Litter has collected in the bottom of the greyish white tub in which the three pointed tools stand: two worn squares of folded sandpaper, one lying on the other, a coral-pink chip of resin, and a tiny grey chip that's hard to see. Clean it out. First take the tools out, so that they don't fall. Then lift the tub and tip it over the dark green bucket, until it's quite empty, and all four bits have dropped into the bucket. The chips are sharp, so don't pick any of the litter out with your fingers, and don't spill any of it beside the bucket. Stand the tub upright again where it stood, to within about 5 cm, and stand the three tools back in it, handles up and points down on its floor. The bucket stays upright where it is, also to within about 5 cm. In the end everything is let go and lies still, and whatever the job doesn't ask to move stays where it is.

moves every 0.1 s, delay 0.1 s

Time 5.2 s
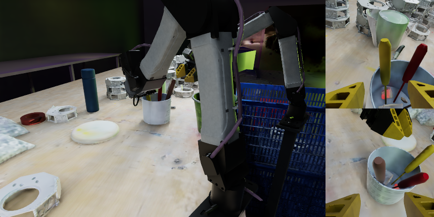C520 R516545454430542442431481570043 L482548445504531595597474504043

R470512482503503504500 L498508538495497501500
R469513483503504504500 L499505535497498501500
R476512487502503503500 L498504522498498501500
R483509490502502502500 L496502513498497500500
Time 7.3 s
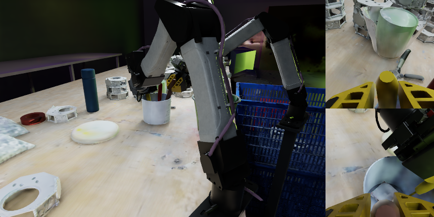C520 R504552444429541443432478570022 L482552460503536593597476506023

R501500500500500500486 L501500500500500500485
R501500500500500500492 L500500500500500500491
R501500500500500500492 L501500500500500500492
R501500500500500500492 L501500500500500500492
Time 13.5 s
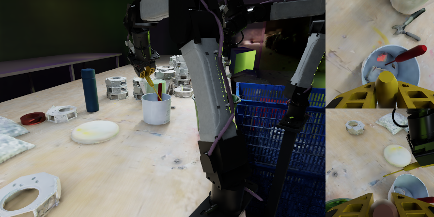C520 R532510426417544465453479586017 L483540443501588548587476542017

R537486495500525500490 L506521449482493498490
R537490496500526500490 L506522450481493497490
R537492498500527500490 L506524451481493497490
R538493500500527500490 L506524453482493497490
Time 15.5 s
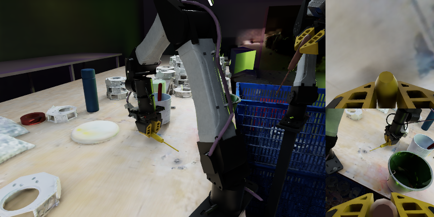C520 R589511389412548498487479597017 L489584403510599491575498566017

R498483512499505508490 L505506484494500498490
R497482512500504508490 L506506483494499498490
R497482511500503508490 L506505483494500498526
R497482510501503508490 L506505482493500498526
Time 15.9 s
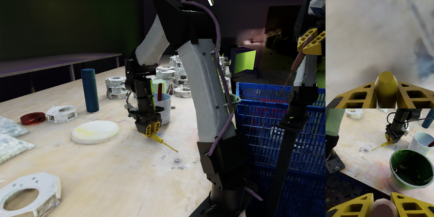C520 R590511389412548499488480597017 L489584404510599492575498566020

R497484509501502507490 L506504482493499498519
R497487507500502506490 L506503484494499498500
R498492505500501504490 L504501488495499498500
R499495503 L502499492497500499500
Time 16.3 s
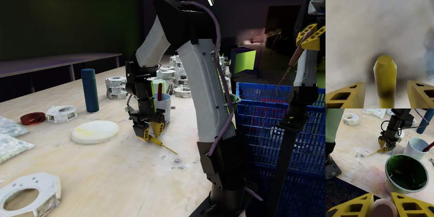C520 R589507390410543501491479597017 L490586401511599488575500566042

R500498502 L502491495498500499500
L503483495
L504471500
R500502499 L503459507503502502500
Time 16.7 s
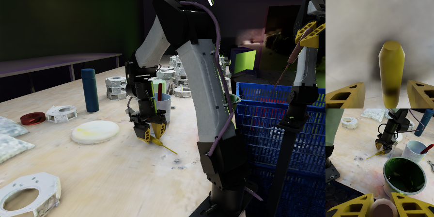C520 R589506391409542502492479597017 L491585397513598483575501566042

R500502499 L500453521512505507500
R500502499 L499452529519508512500
R500502499 L500457535522510514500
R500502499 L499462540524512516500
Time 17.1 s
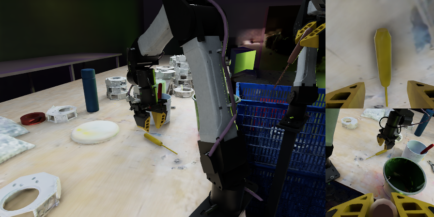C520 R589506391409542502492479597017 L491574401508599490576500565042

R500502499 L499467541525513516500
R500502500 L500468542526513516500
R500502499 L501466544527514517500
R500502499 L501463547528514518500
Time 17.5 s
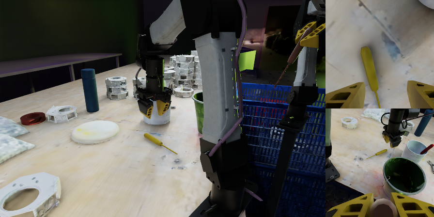C520 R589506391409542502492479597017 L493565411494599512584499555042

R500502500 L502462550529514519500
R500502500 L502461551529514519500
R501502500 L502461553530514519500
R501502500 L502460554530514519500
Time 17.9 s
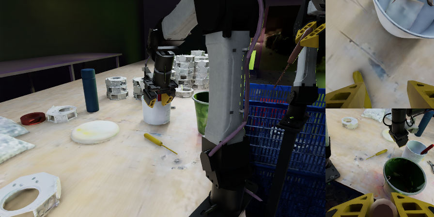C520 R589506391409542501492479597017 L495559421483593533590501544042

R500502500 L503460554531514519500
R500502500 L504458555531514519500
L505457555532514519500
L505455554532513519500
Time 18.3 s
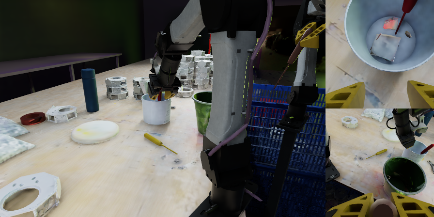C520 R589506391409542502492479597017 L497556433477582553594505533042

L503458544528510515500
L503458541525509514500
L503460538523507512500
L506464536521507511500
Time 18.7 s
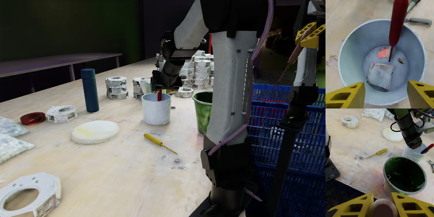C520 R589507391409542501492479597017 L498551442474569567596510527042

L507471533518507509500
L505477526515505508500
L504484521510504505500
L505488517507503504500
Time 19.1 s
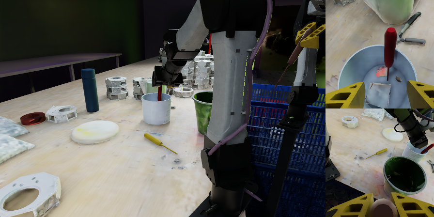C520 R589507391409542501492479597017 L499548447473562573596513525042

L506490517506503503500
L507490517505503502500
L507488517505503502500
L506485517506503502500
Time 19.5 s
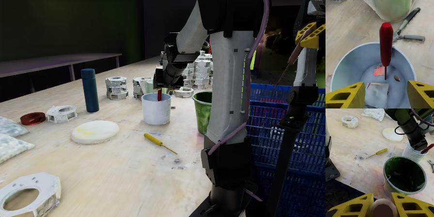C520 R589507391409542501492479597017 L500551447474565572596513524042

L505481516507502502500
L504479516508502502500
L503479516508502502500
L503479516508502502500
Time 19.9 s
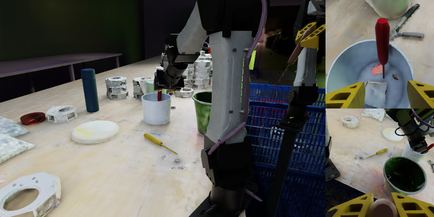C520 R589507391409542501492479597017 L500552447474566571596513523042

L503479515508502502500
L502481513508502502500
L501486510506501502500
L500491506504501501500
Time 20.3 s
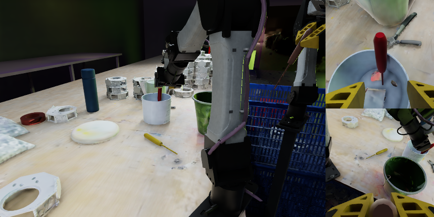C520 R589507391409542501492479597017 L501549450474563574596513523042

L500494504
L500497502
hold
hold
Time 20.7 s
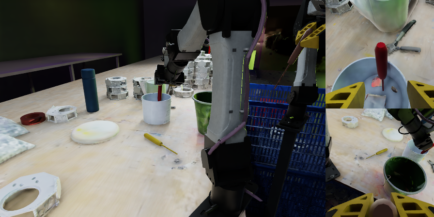C520 R589507391409542501492479597017 L501547451474560576596513523042

hold
L497504507
L494508514501500500500
L490515525
L488520531501500501500
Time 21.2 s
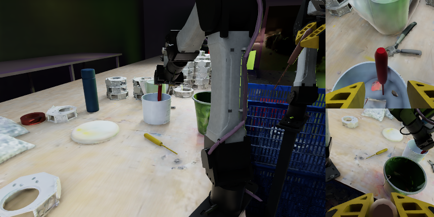C520 R589507391409542501492479597017 L500549455474560576596513523042

L488520528
L489516522500500500500
L491508513
L492502508
